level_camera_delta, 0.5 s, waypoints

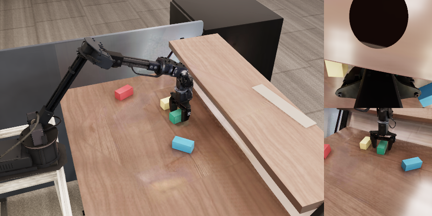R 55 716 929, -2 100 0, 54 1 -84, 50. Camera 739, 0 60 80, 100 0 0

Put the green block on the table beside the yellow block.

R503434500501500497501
